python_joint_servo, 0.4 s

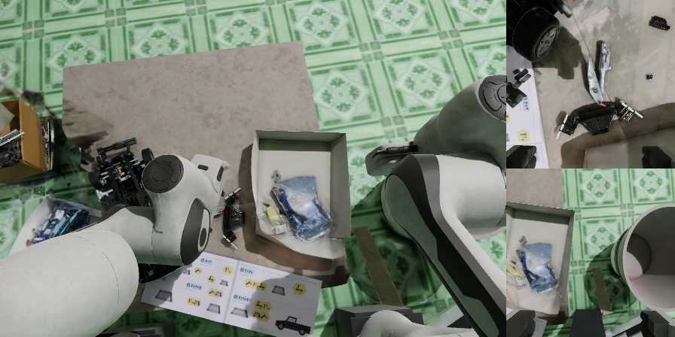R joints 0 -38 0 -158 -1 120 45, 334 -310 314, 1 -2 -100, 1 -100 2, 78. L joints -9 -1 -28 -158 -31 160 -31, 319 75 128, -4 -19 -98, 93 -37 3, 78. Camera 150 -1 989, 29 -2 -96, -8 -100 0
right.servo_j([0.001, -0.669, 0.007, -2.756, -0.014, 2.095, 0.788])
right.gripper.move(0.078)
left.servo_j([-0.160, -0.010, -0.492, -2.758, -0.537, 2.785, -0.548])
left.gripper.move(0.078)

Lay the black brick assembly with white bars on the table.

left.servo_j([-0.210, 0.166, -0.515, -2.697, -0.575, 2.933, -0.719])
